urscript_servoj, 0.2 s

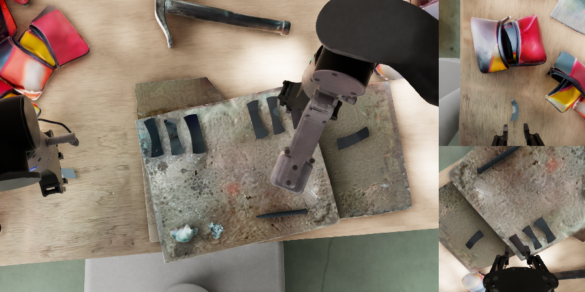R joints 92 45 -120 -104 -9 -7 62, 356 -182 69, 0 0 -100, 38 93 0, 29. L joints -102 46 135 -122 105 -55 2, 271 183 60, 0 0 -100, 98 20 0, 31. Camera 151 -7 857, 19 -6 -98, -2 -100 6
servoj([1.6105, 0.7874, -2.0862, -1.8223, -0.1571, -0.1188, 1.0799]) # right
rq_move(149) # right
servoj([-1.7816, 0.8042, 2.3555, -2.1284, 1.8301, -0.9608, 0.0278]) # left
rq_move(143) # left

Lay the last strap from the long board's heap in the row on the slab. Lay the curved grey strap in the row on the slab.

servoj([1.6396, 0.8816, -2.1186, -1.8714, -0.1143, -0.0213, 1.0777]) # right
rq_move(146) # right
servoj([-1.7740, 0.8089, 2.3477, -2.1275, 1.8315, -0.9638, 0.0300]) # left
rq_move(148) # left
